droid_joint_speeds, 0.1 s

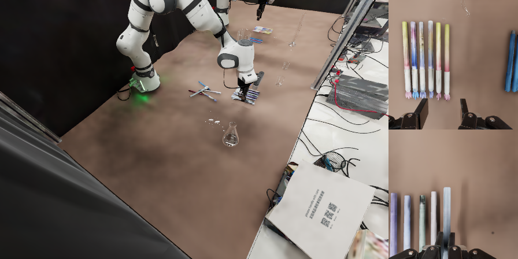R joints 18 36 -2 -109 -1 153 12, 639 -355 45, 12 0 -99, 6 -100 0, 9. L joints -6 -14 9 -164 6 151 -5, 355 545 121, 0 0 -100, 5 -100 0, 44. Camera 886 -1148 840, -38 45 -81, 82 56 -8

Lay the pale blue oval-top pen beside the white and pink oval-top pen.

[-0.03, 0.02, 0.03, -0.04, -0.02, 0.06, 0.01, 1.00, 0.00, 0.00, 0.00, 0.00, -0.01, 0.00, 0.00, 0.50]
